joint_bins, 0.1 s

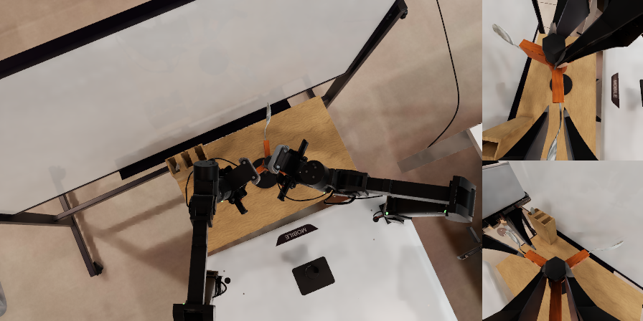R joints 55 74 52 -9 12 5, 255 10 188, 61 58 -54, 69 -72 0, 28. L joints -24 75 62 -49 30 49, 245 98 162, 12 -62 -78, -98 -18 -1, 23. Camera 99 162 1473, 15 -6 -99, -37 -93 0

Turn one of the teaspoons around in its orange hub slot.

128 129 128 127 127 128 145 132 119 131 121 123 120 70
